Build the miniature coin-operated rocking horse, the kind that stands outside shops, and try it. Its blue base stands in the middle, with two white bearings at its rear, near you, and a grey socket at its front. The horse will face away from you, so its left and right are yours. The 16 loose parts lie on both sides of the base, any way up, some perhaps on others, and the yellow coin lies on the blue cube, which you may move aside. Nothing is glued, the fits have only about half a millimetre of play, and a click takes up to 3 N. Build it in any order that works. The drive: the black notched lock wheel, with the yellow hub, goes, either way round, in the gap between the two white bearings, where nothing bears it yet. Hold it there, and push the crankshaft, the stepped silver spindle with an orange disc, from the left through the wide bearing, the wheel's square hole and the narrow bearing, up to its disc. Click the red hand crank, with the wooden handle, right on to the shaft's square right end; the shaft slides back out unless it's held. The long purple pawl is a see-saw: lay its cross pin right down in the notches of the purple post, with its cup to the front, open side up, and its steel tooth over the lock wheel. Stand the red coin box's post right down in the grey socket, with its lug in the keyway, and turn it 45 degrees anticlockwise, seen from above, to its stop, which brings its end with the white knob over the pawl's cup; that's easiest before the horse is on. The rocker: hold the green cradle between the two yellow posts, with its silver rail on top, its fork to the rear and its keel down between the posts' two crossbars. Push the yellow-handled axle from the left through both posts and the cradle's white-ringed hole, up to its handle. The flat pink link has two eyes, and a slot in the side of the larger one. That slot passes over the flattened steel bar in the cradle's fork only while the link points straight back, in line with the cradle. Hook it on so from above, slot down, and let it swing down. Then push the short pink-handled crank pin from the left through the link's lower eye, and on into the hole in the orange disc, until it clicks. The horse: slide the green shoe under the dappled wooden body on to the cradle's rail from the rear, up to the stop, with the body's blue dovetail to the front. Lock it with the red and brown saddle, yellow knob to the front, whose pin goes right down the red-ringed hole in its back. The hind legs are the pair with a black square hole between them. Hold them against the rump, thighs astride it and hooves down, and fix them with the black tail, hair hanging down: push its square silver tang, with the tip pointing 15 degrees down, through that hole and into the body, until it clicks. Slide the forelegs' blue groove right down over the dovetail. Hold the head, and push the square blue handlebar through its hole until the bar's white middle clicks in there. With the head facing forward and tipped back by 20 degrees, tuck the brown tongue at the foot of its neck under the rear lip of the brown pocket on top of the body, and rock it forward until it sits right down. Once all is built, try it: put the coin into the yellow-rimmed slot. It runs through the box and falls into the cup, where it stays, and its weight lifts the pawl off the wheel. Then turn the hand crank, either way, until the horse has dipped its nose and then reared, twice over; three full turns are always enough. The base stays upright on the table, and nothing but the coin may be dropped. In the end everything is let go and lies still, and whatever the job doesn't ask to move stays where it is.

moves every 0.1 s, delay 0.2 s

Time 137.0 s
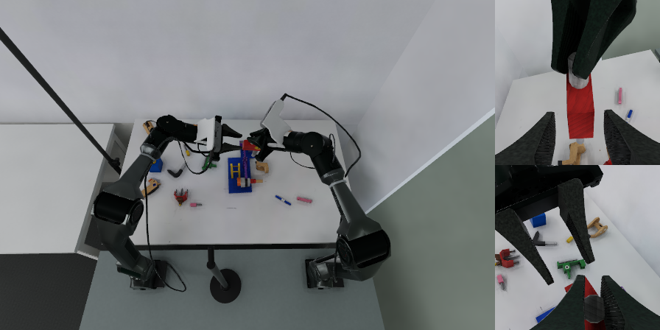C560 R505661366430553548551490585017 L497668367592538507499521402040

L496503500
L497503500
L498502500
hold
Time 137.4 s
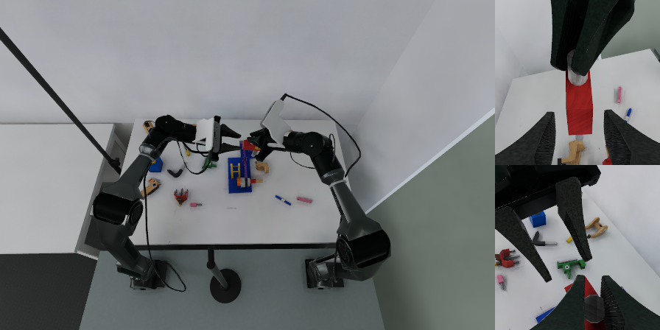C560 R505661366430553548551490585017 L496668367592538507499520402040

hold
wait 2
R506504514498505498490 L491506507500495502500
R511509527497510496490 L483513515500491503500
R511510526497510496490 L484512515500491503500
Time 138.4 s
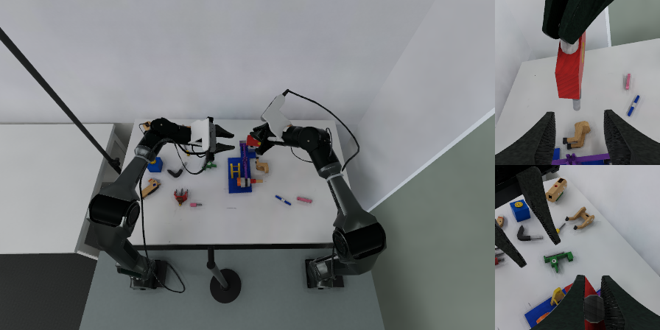C560 R508664375439559553560490579017 L489673371589543517509520402040

R516517545497517495490 L467522520500485506500
R514516544498516495490 L467521518500486506500
R509519542497516496490 L469520516500487506500
R504521540497515497490 L470519514500488506500
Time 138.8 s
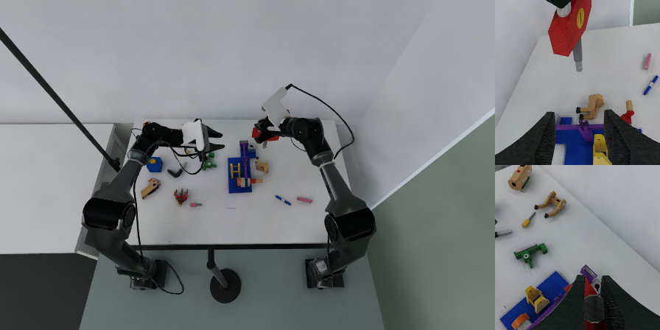C560 R512670388452566558572492569017 L479680376583548529522520405040

R500522538497515497490 L470519512500488506500
R495522537497515498490 L473517511500489506500
R492520536498515499490 L476515509500491505500
R492517531499514499490 L479513508500492505500
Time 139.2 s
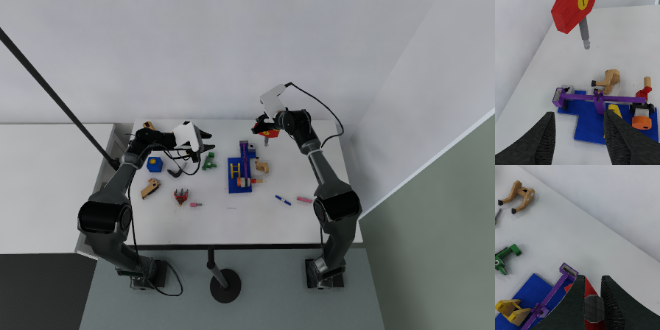C560 R513680401464571560583496556017 L470685379576553539533520408040

R488514528500514500490 L483511506500494504500
R486509525502514500490 L486509505500495504500
R486503523504513500490 L489508505500496503500
R493495515505509499490 L492506504500497503500
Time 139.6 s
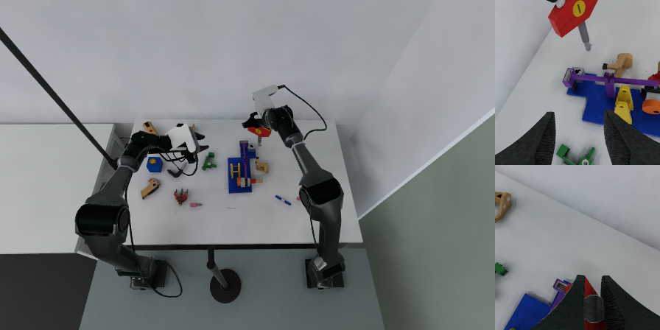C560 R507690411472575560591501542017 L465688380571555543538521410040

R496493511506506499490 L494505504500498502500
R499492509506505499490 L496504503
R499492509507504499490 L497503503
R498490509508504499490 L497503503
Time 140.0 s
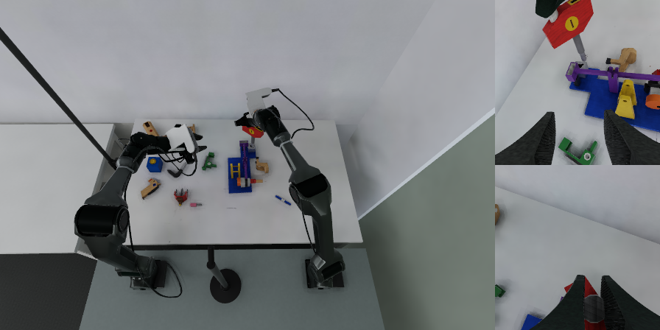C560 R503696414476576561594503533017 L463689381570556544540521411040

R499485508509502498490 L497503503
R501484507509501498490 L498503503
R503484506509500497490 L498502502
R503485505509499497490 L499502501
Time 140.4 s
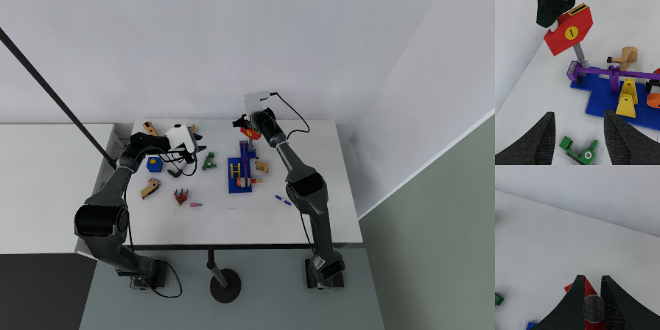C560 R501699416478576562596504529017 L463689381570556545540522411040

R504488504508499497490
R503487503508499497490
R504486503507499497490
R504486503507499497490
